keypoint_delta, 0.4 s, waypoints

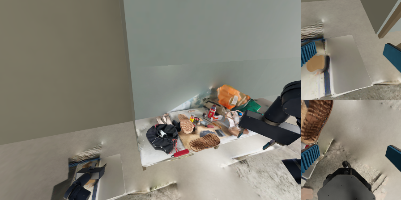R 504 442 326, 12 98 12, 72 0 -69, 92. L -414 894 426, 0 68 74, 100 -3 2, 91. Base. Camera 758, 0 53 85, 100 0 0

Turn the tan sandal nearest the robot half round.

R500500500500499500500500500 L500500500500500500500500500 B518492516
